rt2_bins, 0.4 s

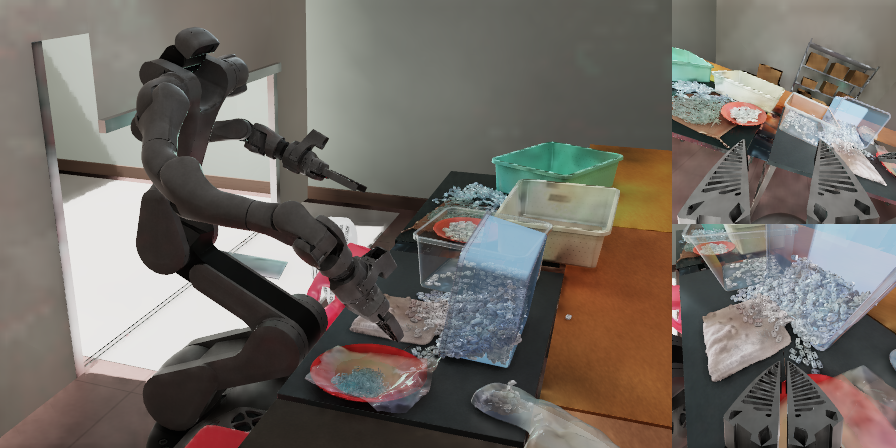R 636 -326 45, 32 51 -80, 85 -53 0, 8. L 359 247 179, 94 -3 -35, 10 -94 33, 119. Camera 1012 -1729 827, -32 88 -34, 94 34 0

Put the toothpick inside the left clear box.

0 130 128 126 128 128 128 233 128 128 128 128 128 128 3
